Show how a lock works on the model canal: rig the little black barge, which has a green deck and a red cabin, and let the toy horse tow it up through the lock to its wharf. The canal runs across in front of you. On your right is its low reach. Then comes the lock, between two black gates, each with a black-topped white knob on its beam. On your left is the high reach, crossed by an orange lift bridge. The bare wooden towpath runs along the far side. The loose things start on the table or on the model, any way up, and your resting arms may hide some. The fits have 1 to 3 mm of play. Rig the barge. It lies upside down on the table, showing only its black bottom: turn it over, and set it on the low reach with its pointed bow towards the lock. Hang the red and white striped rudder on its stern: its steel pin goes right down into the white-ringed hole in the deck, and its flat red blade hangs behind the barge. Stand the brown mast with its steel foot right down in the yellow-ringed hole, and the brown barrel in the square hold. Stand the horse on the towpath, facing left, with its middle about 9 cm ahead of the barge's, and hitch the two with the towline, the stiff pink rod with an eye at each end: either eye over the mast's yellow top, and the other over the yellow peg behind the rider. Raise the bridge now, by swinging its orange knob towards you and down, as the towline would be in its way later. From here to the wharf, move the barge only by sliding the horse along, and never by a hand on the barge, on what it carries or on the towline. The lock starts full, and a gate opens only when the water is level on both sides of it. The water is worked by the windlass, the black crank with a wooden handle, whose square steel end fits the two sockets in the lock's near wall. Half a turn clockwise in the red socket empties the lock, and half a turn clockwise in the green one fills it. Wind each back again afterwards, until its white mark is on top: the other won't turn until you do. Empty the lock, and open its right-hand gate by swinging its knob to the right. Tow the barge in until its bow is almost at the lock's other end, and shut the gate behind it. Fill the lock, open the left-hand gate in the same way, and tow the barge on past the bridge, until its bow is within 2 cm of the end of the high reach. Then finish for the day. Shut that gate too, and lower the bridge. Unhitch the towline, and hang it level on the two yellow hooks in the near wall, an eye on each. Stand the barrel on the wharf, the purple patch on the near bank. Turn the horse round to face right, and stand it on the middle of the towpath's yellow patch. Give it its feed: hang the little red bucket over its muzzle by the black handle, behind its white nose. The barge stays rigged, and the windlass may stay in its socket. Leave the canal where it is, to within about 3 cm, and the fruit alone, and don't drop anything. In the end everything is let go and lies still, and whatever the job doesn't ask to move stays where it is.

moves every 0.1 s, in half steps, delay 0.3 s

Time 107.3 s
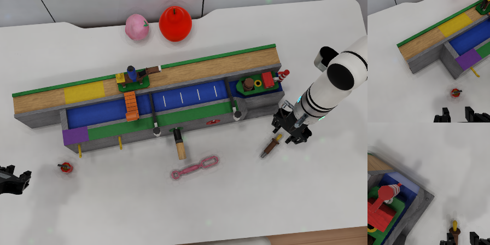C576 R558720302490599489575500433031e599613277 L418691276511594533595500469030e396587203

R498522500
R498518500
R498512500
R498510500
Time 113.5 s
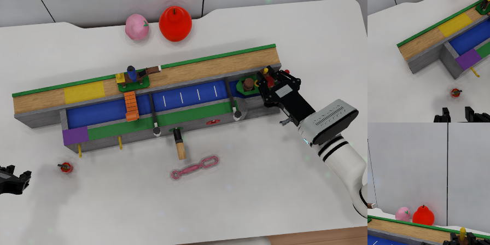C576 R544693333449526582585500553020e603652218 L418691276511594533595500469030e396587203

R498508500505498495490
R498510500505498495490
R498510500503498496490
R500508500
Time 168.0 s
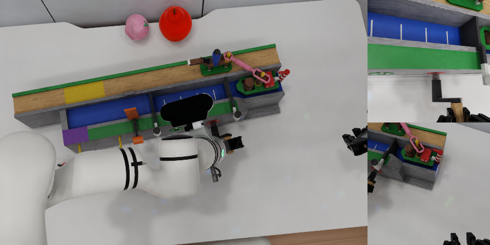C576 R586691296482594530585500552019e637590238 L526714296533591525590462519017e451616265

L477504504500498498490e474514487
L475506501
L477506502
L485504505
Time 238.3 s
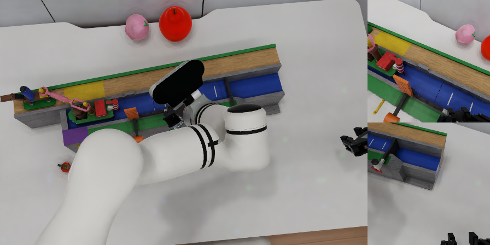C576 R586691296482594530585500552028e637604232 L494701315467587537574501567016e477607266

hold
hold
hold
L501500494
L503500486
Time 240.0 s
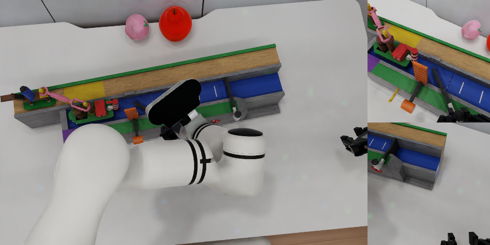C576 R586691296482594530585500552028e637604232 L492700306467587537575500566016e473606267

L482502486
L482502488
L482502490
L482502490
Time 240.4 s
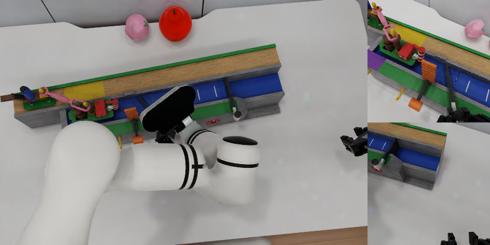C576 R586691296482594530585500552028e637604232 L490700303467587537575500566016e470606268

L483502493
L483502495
L481502494
L483502495
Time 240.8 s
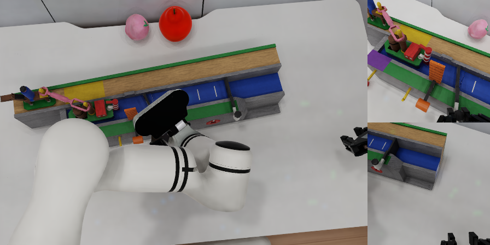C576 R586691296482594530585500552028e637604232 L488700302467587537575500566016e467606268

L488502498e488512498
L494502499e493514497
L494502499
L496502499
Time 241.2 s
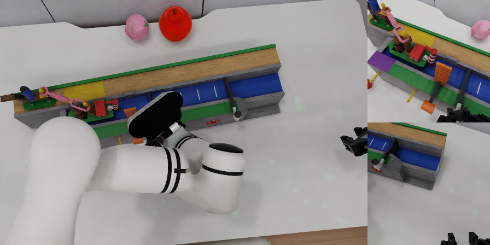C576 R586691296482594530585500552028e637604232 L485700301467587537575500566016e465606269

hold
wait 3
L496502499500498500512
L496502499500498500512
L498502498500500500509
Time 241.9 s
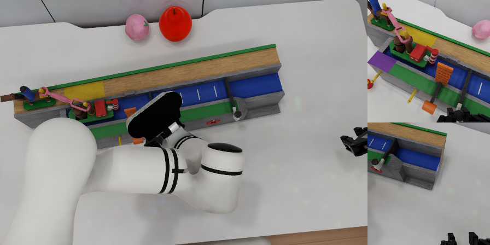C576 R586691296482594530585500552028e637604232 L485700301467587537575500566016e464607268

hold
hold
hold
hold
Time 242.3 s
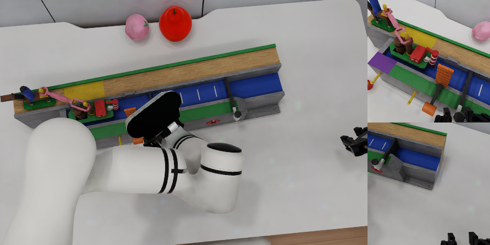C576 R586691296482594530585500552028e637604232 L485700301467586538575500566027e464607268

L506486491
L511472486
L512466490
L507466493500504500500
L498466502500512500500
L488466512502516500500
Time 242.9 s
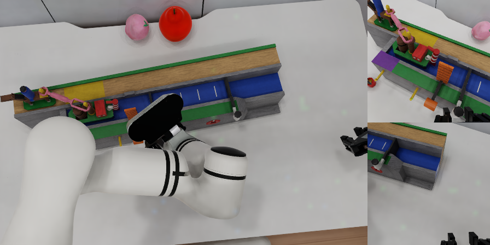C576 R586691296482594530585500552028e637604232 L486696299467587537575500567028e464605269

L474466528502522500500
L466466538502528500500
L458472539504530501500
L457480532506532501500
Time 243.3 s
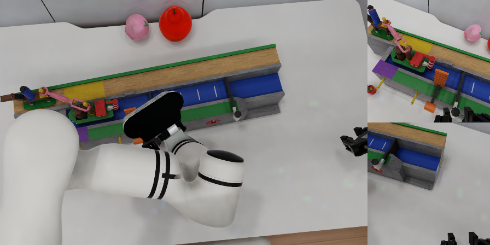C576 R586691296482594530585500552028e637604232 L485691299471587540581500558028e460601270

L466504506504528501500
L473520483504526501500
L487540461502522500500
L494546456502516500500
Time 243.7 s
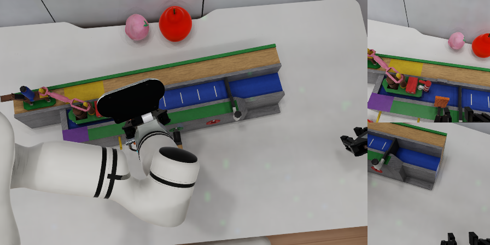C576 R586691296482594530585500552028e637604232 L478687305480585548593500538028e447596269

L503536464500512500500e479562484
L503534476500508500500e478568479
L496542477
L500536478500502500500
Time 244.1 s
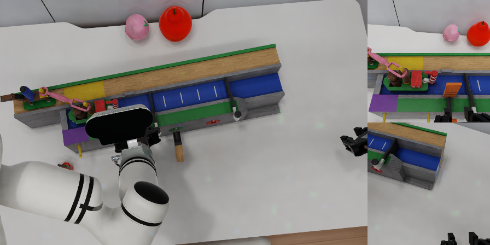C576 R586691296482594530585500552028e637604232 L476694298487584553597501523028e440602266

L503526494
L501524504e482542476
L501522506e477544473
L494520497
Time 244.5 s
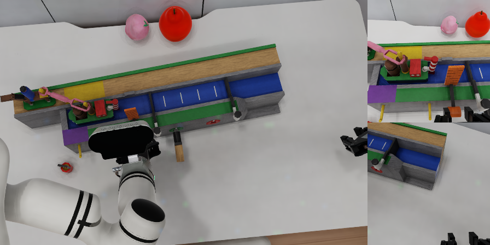C576 R586691296482594530585500552028e637604232 L475701295488584553598501522028e438611263

L500500500
L500500500
L501500504
L498502502
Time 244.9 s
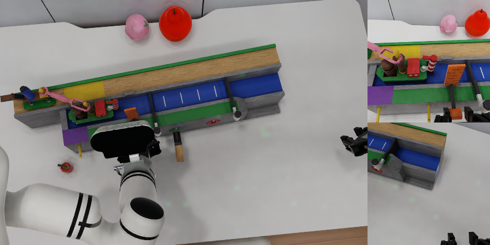C576 R586691296482594530585500552028e637604232 L475703296488584553598501521028e437615262

L500500502
hold
L500502500502502500500
L498506498
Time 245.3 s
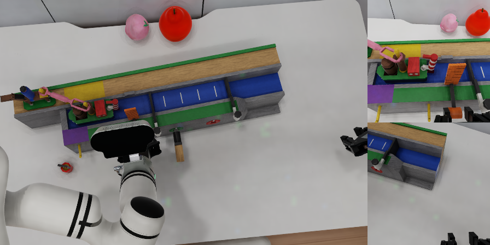C576 R586691296482594530585500552028e637604232 L475703296488584553598500521028e437615262

L500512500
L499512504e485528481
L499510504e482530478
L496514499
L499514504
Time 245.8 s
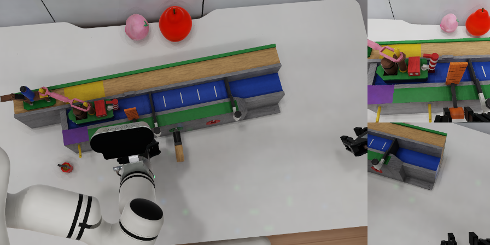C576 R586691296482594530585500552028e637604232 L475704297488583554598501520028e437616261

L503510507
L502506502500502500491e494512491
L502502500500502500491e492510490
L500502498498500500494
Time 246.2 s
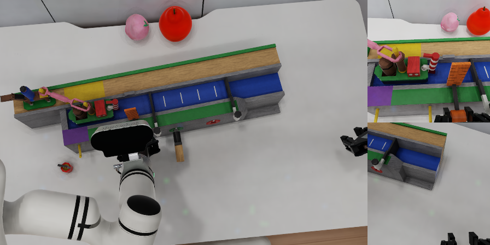C576 R586691296482594530585500552028e637604232 L475706298488583554598501521028e435620258

hold
hold
hold
hold
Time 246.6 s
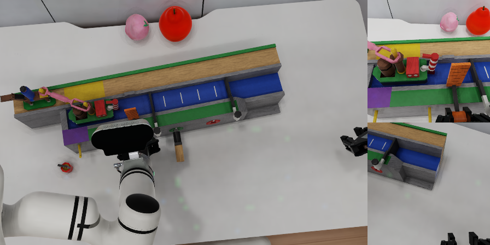C576 R586691296482594530585500552028e637604232 L475706298488583554598501520022e434621257

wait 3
L501494496
L502488492498498498500
L501482494
L501482496
L500482498
L500484500e494502497
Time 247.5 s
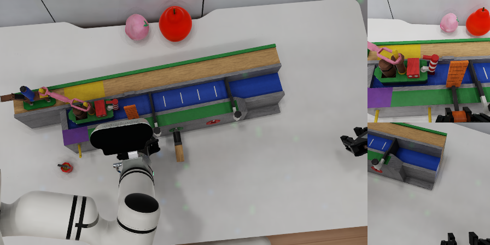C576 R586691296482594530585500552028e637604232 L475705298489584554598500521022e434620258

L498484502e493502497
L498484502
L497484506
L497484506
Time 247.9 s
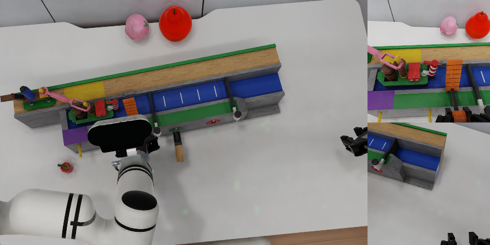C576 R586691296482594530585500552028e637604232 L475701298489584553598500521022e433618258

L498484508
L498484512
L495484513
L495484515
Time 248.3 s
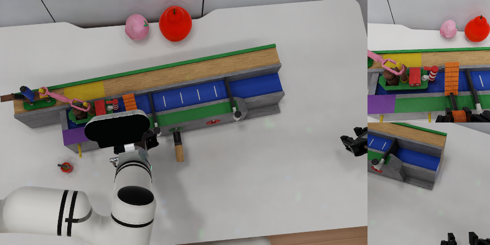C576 R586691296482594530585500552028e637604232 L474698299489584553598500521022e432617258

L495486517
L494486519
L496486522
L495488524
